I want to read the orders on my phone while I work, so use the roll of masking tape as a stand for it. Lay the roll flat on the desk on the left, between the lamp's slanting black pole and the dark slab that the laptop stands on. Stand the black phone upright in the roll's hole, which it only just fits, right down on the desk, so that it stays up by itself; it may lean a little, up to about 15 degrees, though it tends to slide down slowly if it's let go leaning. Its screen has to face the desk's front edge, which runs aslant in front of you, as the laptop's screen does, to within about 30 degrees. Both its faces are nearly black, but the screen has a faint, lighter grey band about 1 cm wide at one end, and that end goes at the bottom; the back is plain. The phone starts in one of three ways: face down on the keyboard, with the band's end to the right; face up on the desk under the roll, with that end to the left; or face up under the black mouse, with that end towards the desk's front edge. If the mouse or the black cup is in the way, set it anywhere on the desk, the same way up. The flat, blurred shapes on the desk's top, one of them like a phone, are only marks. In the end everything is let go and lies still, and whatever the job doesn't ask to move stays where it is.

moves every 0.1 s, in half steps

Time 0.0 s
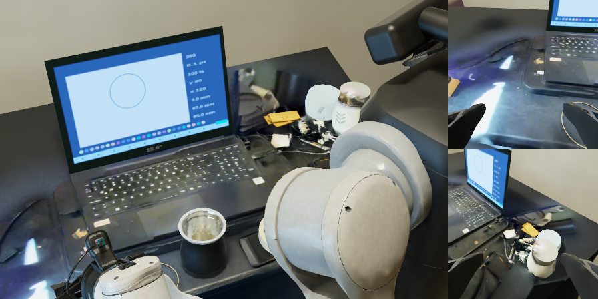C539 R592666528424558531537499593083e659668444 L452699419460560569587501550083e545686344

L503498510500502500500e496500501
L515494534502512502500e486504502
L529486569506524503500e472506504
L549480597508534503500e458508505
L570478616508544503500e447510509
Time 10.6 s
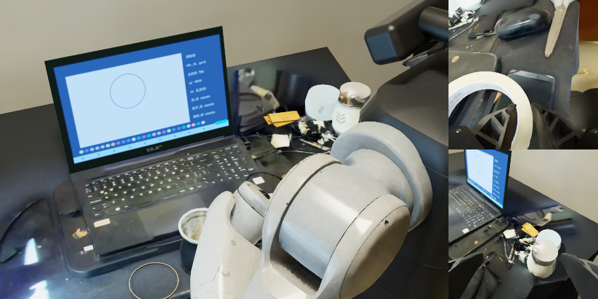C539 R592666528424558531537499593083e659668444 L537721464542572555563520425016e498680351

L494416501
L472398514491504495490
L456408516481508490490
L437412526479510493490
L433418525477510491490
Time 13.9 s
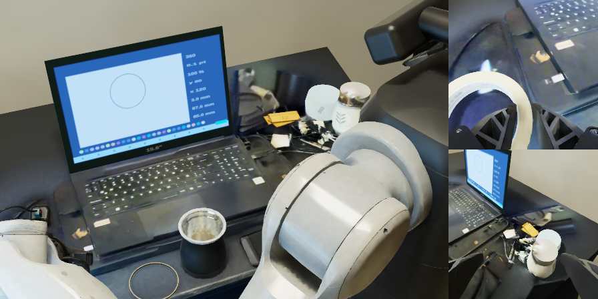C539 R592666528424558531537499593083e659668444 L431717441497576565600501504015e497681355

L500522498
L500522498e497496492
L500528500e497496492
L501534496
L502526498
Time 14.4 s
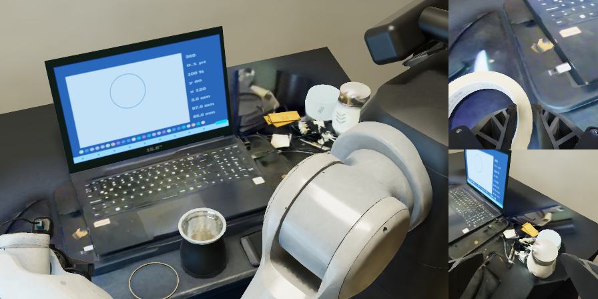C539 R592666528424558531537499593083e659668444 L431723441497576565600501505015e498681354

L502518500
L502510500
L502506500
L500504500498500500523
L500504500498500500523
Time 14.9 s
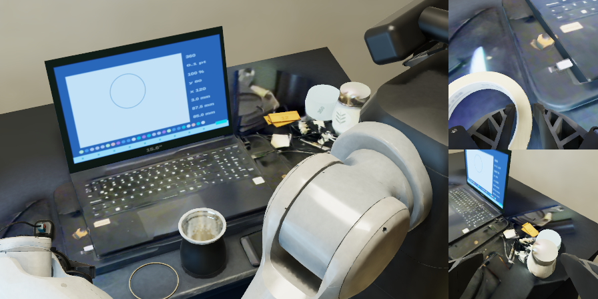C539 R592666528424558531537499593083e659668444 L431725441497576564600500504027e498682355

L500504498500500498518
hold
hold
hold
hold
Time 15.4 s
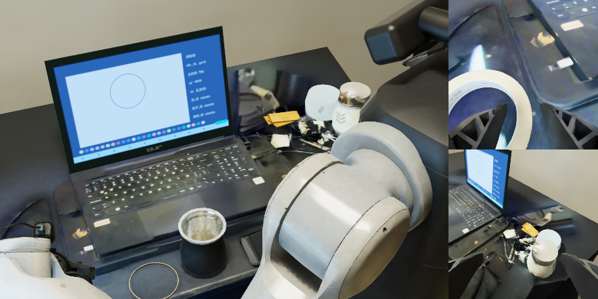C539 R592666528424558531537499593083e659668444 L431726441497576564600500505037e498681355

L499470494500500500511
L501442490500500500511
L500446486500500502523
L504468481500500502518
L503476479500500500527
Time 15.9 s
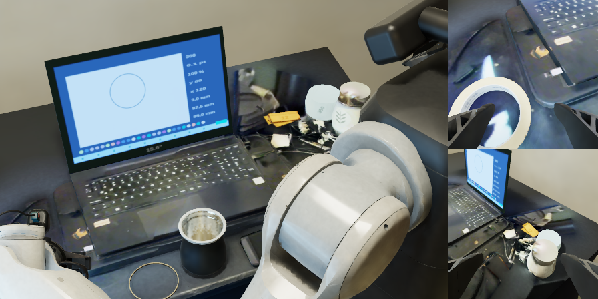C539 R592666528424558531537499593083e659668444 L431715438497576565600500505068e497679351

L501474480500500500519e492482471
L500486488500500500509e491484479
L501500494
L504506499
L502504500
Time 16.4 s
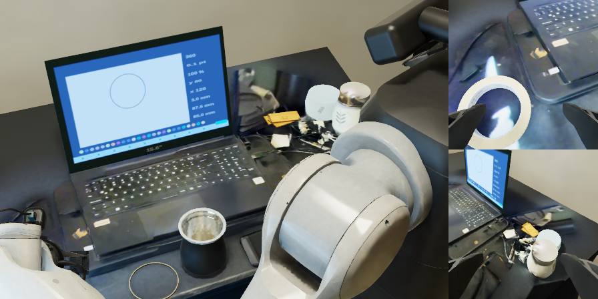C539 R592666528424558531537499593083e659668445 L431713436497576565600500504082e496677348

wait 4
R498498500e500498502
R490494503502496500500e505494509
R478488505506492497500e511488521
R469484508506488497500e514480530
R459478507508486497500e517474540
R450476506510484497500e520468548
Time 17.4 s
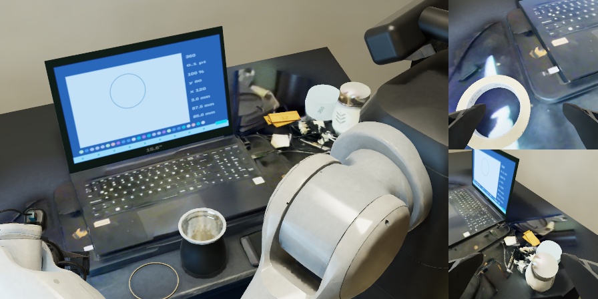C539 R585661530423557527529493596083e662663452 L431713436497576565600500504082e496677348

R438474502509478495500e519460556
R427474497509476495500e519452568
R419476494509476495500e513446573
R411480485507474493500e508440578
R404484476505472493500e501434585
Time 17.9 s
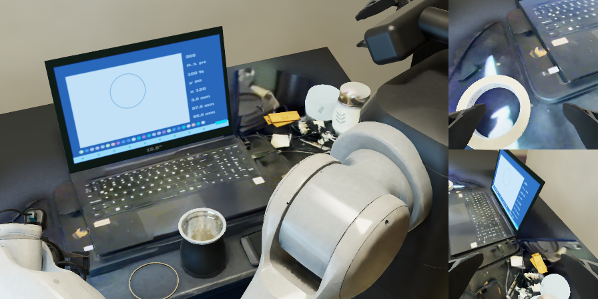C539 R564654528420559515507484598083e665650470 L432713436497576565600500504082e496677348

R401492468503470494500e493428586
R398500459501470492500e483424587
R397510449499472490500e471420588
R399520438498474488500e458418584
R406532429496474486500e446418582
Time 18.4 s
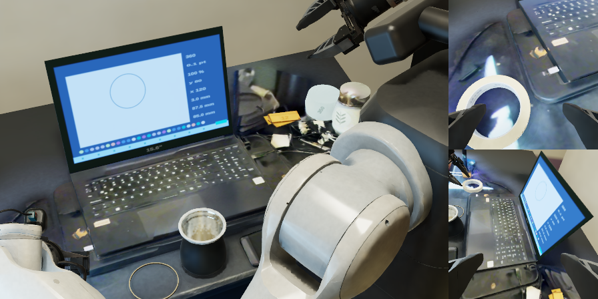C539 R538654515423564496481484597083e657630491 L432713436497576565600500504082e496677348

R411542423494476483500e434418579
R419554420493480481500e421422573
R428562414493482479500e411426564
R443570415493484477500e402428555
R455576417495486476500e397434546
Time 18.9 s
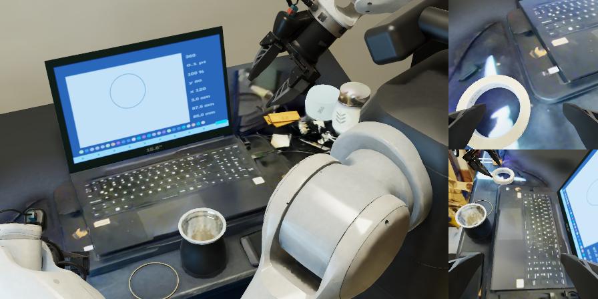C539 R519668494437575480464495593083e636611508 L431713436497576565600500504082e496677348

R467584418497490474500e390442534
R482590420500492470500e385450527
R494592426502492469500e383458517
R505592433504494469500e386464507
R517590441506496471500e391472498
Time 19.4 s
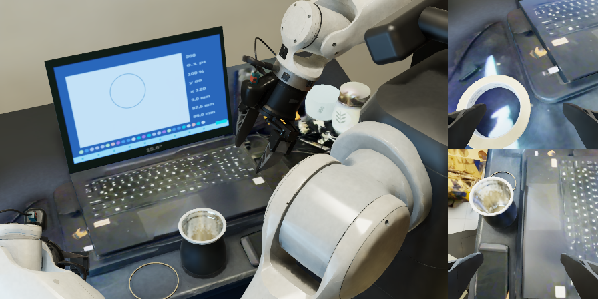C539 R515688477457588478459503591083e609599513 L431713436497576565600500504082e496677348

R524586449509496473500e396478489
R531582460511498472500e401484485
R534574467513498476500e409488480
R535564473513496478500e418492476
R538556479512496480500e426496475
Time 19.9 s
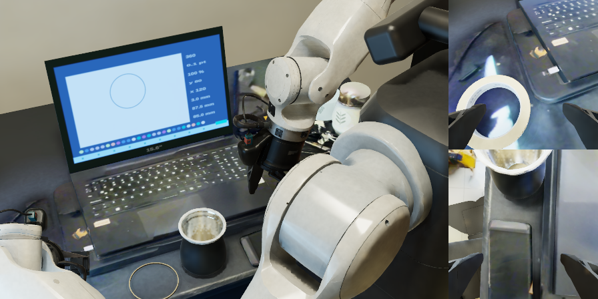C539 R523709466480597487457503590083e584595509 L431713436497576565600500504082e496677348

R532548486512498482500e436498476
R531540492512498484500e447502479
R524530495511498489500e459502481
R520522497507500493500e472502485
R512512496e485502492
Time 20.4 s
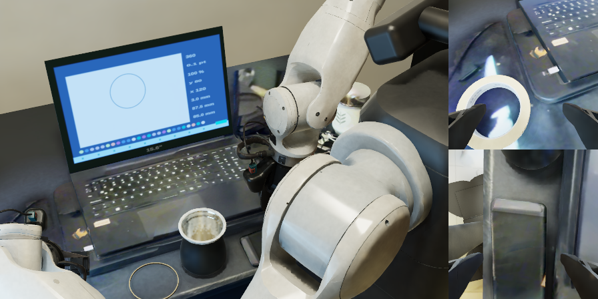C539 R528717464489599495457500590083e573595504 L432713436497576565600500504082e496677348

R508506499e494502497
R502504500
hold
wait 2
R500510498
R500516498
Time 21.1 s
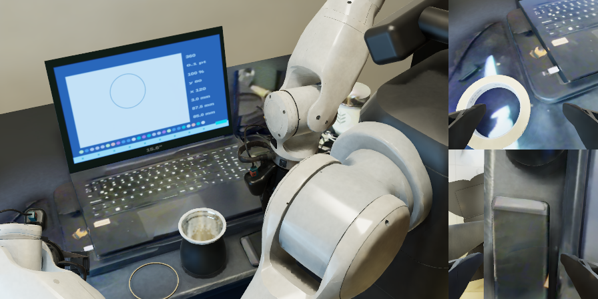C539 R529718464490599495457500590083e571596504 L432713436497576565600500504082e496677348

R500520500
R498518500
R498516500
R498514500
R500514502
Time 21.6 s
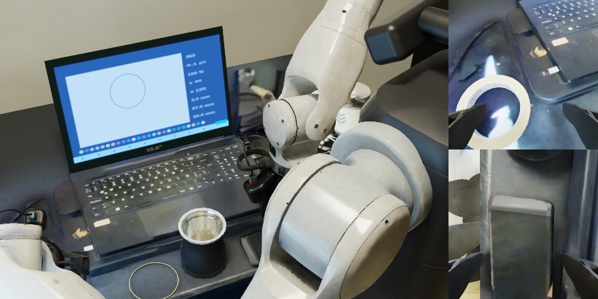C539 R529722463490599495457500590083e569599504 L432713436497576565600500504082e496677348

R500512502
R498510500
R498508500e487500492
R498508500e487498490
R500508502
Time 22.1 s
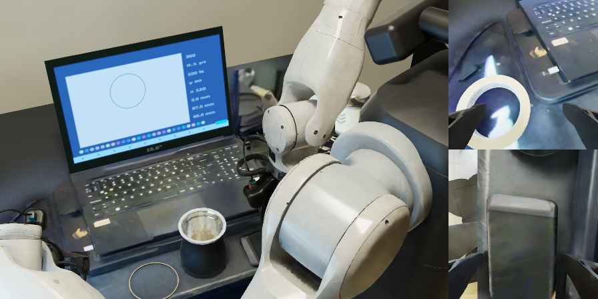C539 R529725463490599495457500590083e567600503 L432713436497576565600500504082e496677348

R498506502
R500506502
R500506502
R500506500
R498506500e487496490
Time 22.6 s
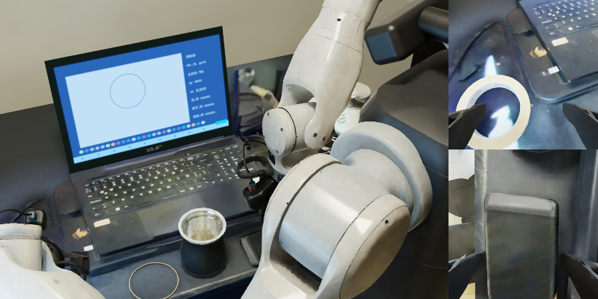C539 R529726463490599495457500590083e566600503 L432713436497576565600500504082e496677348

R498506500e486494488
R499504504
R499504504
R500504502
R500506500
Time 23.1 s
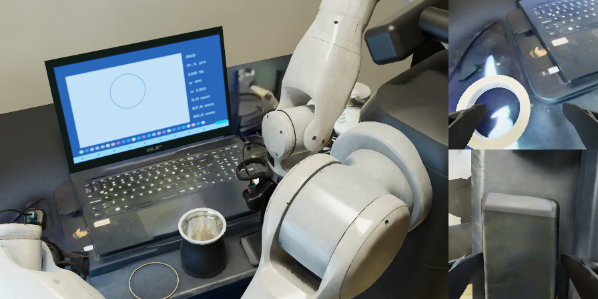C539 R529727463490599495457500590083e564600501 L432713436497576565600500504082e496677348

R500506500
R500506500e489496489
R500504502e488494487
R500500500
hold
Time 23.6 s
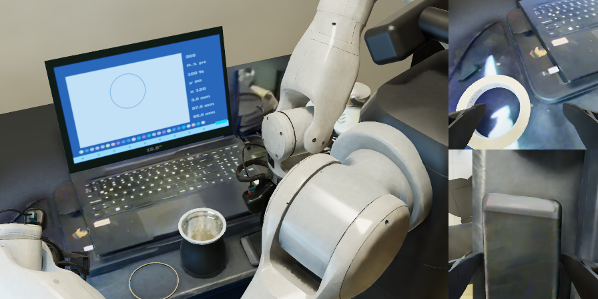C539 R529728463490599495457500590083e563599500 L432713436497576565600500504082e496677348

R500498500
hold
hold
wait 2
R500500502500500500460
R500500500498500500460
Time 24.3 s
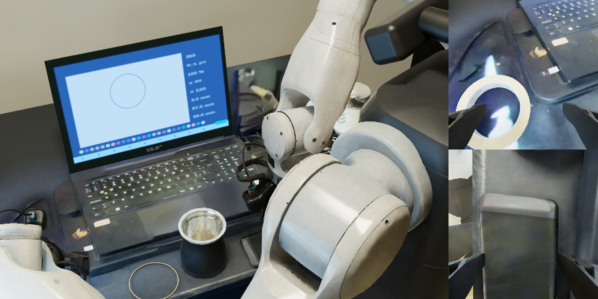C539 R529728463490599495457500590074e563599500 L432713436497576565600500504082e496677348

R500500500498500500460
R500500502500500500460
R500500502500500500460
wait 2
R500458502
R499418504
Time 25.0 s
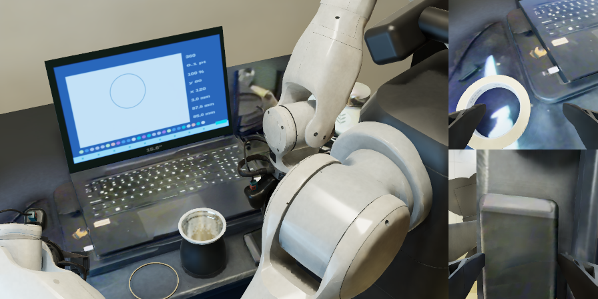C539 R530725463491599495457501590074e565597500 L432713436497576565600500504082e496677348

R484400518
R480402531
R475406544
R474406546
R480444529
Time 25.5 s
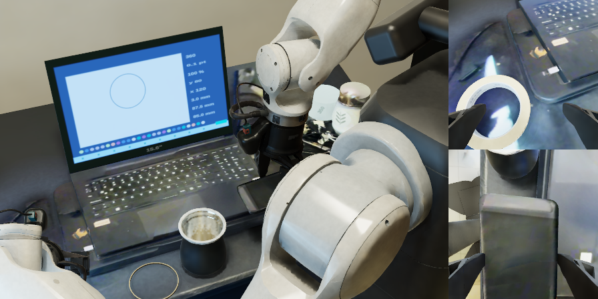C539 R526700472491599494457501590074e580581499 L432713436497576565600500504082e496677348

R487480510
R498498498
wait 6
R498498498e500498500
R491496493499496504490e500498498
R480492486499490508490e500498498
R471488480498482512490e499496496
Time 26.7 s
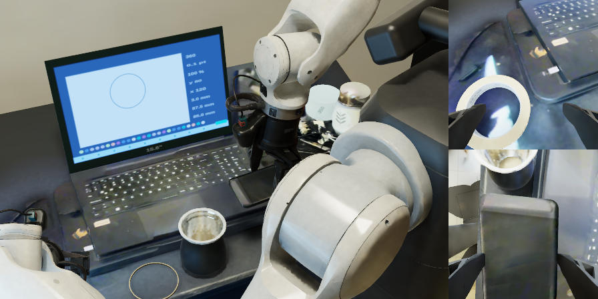C539 R523698471487599494454499589074e581579498 L432713436497576565600500504082e496677348

R464484468496476517490e499496496
R461480463494472519490e499494496
R458476453495468521490e499494494
R459470447495462523490e499494494
R463466434493454523490e501492494
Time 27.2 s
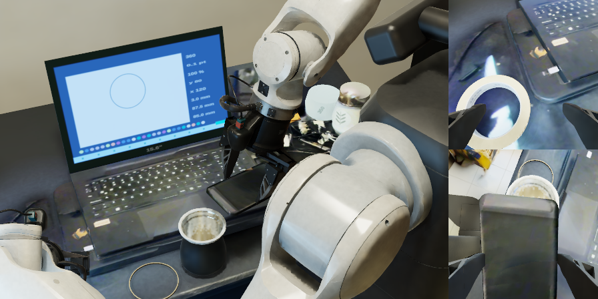C539 R511692459472594482429492570074e581578497 L432713436497576565600500504082e496677348

R471464429493448523490e501492492
R482462424495444523490e501490492
R496462420497440521490e501490492
R510464420498434518490e499490492
R525468426502430516490e499490492
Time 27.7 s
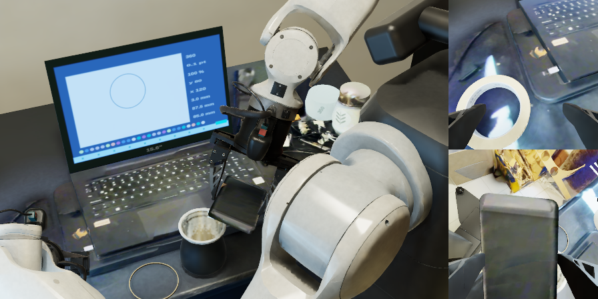C539 R510682440471588462405477521074e581576495 L432713436497576565600500504082e496677348

R538474435506426513490e501490490
R550480447509422511490e499490490
R558488464515422510490e501490490
R560494482521422507490e501490490
R563500500527422505490e499492490
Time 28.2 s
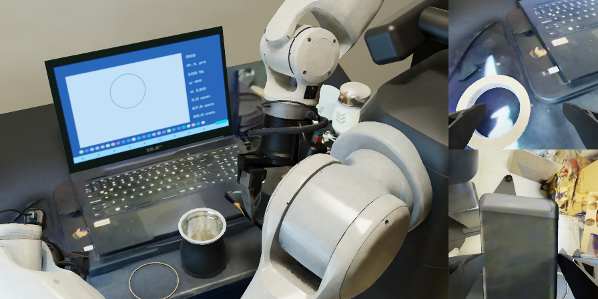C539 R524679431493592461418473450074e581573493 L432713436497576565600500504082e496677348

R555502521531424506490e501492492
R545502538533426506490e503490492
R531500554537430505490e501490490
R519496566541434505490e501490490
R503488572545436506490e501492490
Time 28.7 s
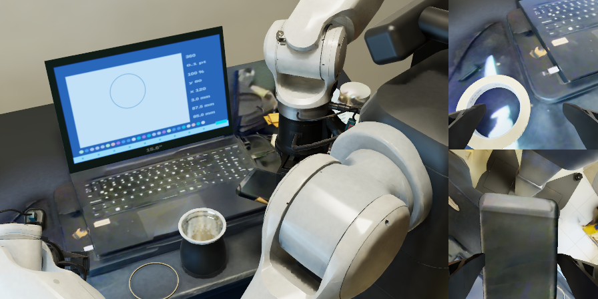C539 R532679446504600496469497405074e581571491 L432713436497576565600500504082e496677348

R489482574545440508490e501492492
R479476571543446508490e501492492
R470468566541452509490e501494492
R463462559541458509490e501494492
R460460552538464511490e499494494
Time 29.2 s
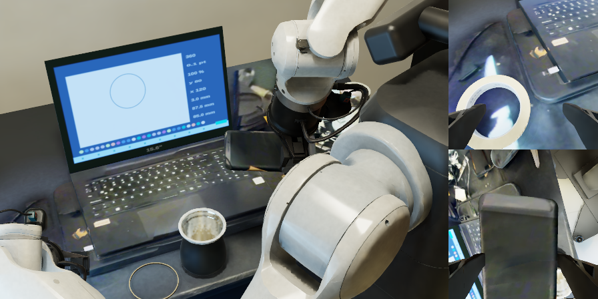C539 R526672463491595531508532406074e581570489 L432713436497576565600500504082e496677348

R461462541534468510490e501496494
R466462533529474508490e501496496
R473468522523478507490e501496496
R480476515517484504490e502498498
R489486509510492503490e500498498
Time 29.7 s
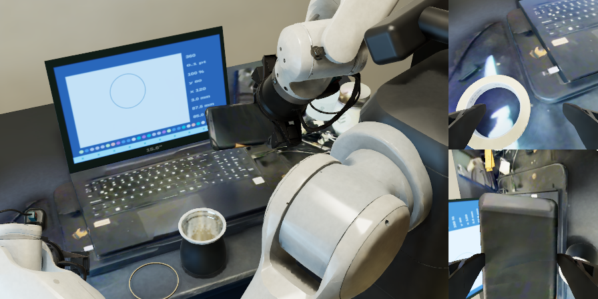C539 R517663471475583549525555420074e581569488 L432713436497576565600500504082e496677348

R494494503e500500498
hold
hold
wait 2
L509478519502508504500e490494503
L533422570516532514500e471482508
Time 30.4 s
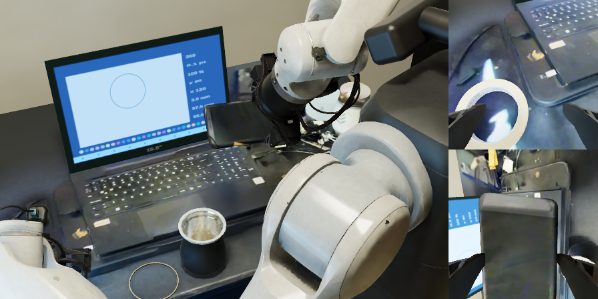C539 R517663471474582550525556421074e581569488 L433709439499575567600502499082e494675348

L574354621530564530500e447464513
L624312635537586540500e431448515
L674306613538600543500e427432513
L704328568536604542500e431424509
L708366517529598537500e444422501
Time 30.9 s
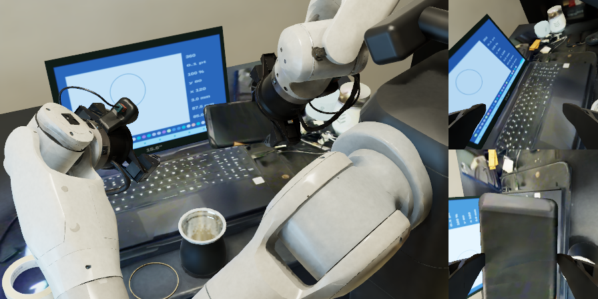C539 R517663471474582550525556421074e581569488 L474665465539556573562543434082e478661351

L685406480522586529500e457428495
L643440465515566520500e471440494
L583470471507538511500e485464494
L532490486503516506500e496486497
L505500495
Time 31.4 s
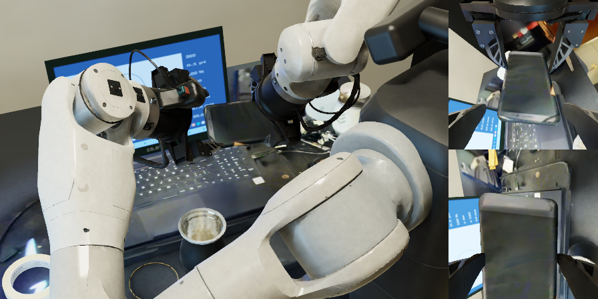C539 R517663471474582550525556421074e581569488 L499654460559555559526556421082e472651350

hold
hold
hold
L506506503
L513510510
L518512512
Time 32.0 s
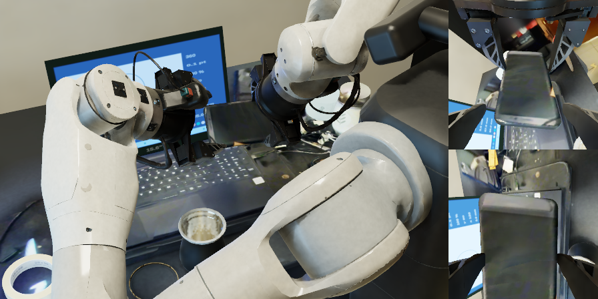C539 R517663471474582550525556421074e581569488 L500655461559556558526556421082e472651351

L515510510e498490496
L513510508e495486495
L511508507
L511508507
L511506509
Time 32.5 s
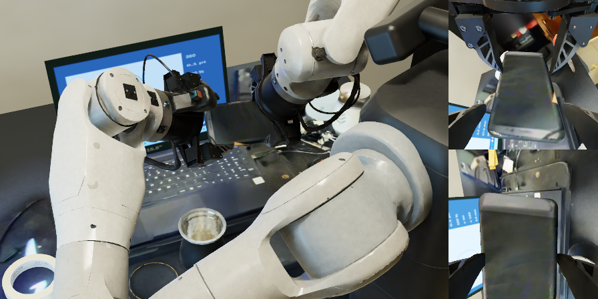C539 R517663471474582550525556421074e581569488 L503658463559556558526556421082e472650351

L511506507
L509504505
L507504505e498492496
L507506505e498492496
L507504505
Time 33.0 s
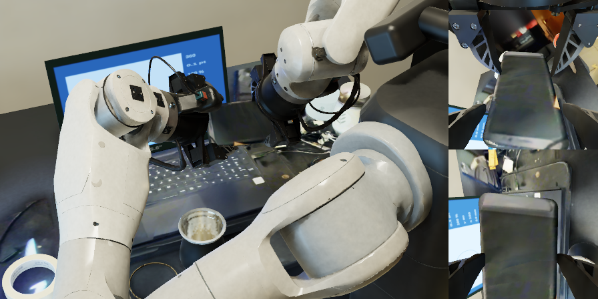C539 R517663471474582550525556421074e581569488 L505659464559556558526555421082e471650352

L507504505
L507504507
L507504507
L507504505
L507504505
